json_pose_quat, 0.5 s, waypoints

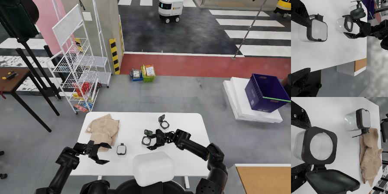R 468 3 44, 8 76 -64, 99 -11 -1, 75. L 329 276 134, 2 -87 -50, -100 -2 0, 92. Camera -63 33 1251, 66 0 -75, 2 -100 2
{"right": {"position": [0.468, 0.003, 0.044], "rotation": [0.286, -0.676, -0.604, -0.312], "gripper": 0.075}, "left": {"position": [0.329, 0.276, 0.134], "rotation": [0.349, 0.619, -0.605, 0.357], "gripper": 0.092}}

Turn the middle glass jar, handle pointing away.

{"right": {"position": [0.463, 0.001, 0.038], "rotation": [0.324, -0.591, -0.685, -0.275], "gripper": 0.062}, "left": {"rotation": [0.349, 0.620, -0.606, 0.357]}}
